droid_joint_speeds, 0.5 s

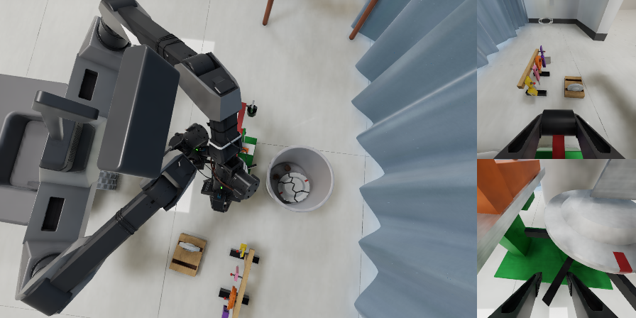R joints 56 163 -87 -42 -51 25, 249 56 147, 57 1 -82, 3 -100 1, 34. L joints -47 139 -103 5 -8 57, 310 -120 284, -5 -63 -77, -100 7 0, 36. Camera 365 -89 1080, -2 16 -99, 99 15 0

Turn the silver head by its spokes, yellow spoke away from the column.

[0.00, 0.01, -0.04, 0.03, 0.00, 0.00, 0.65, 0.00, 0.00, 0.00, 0.00, 0.00, 0.00, 1.00]
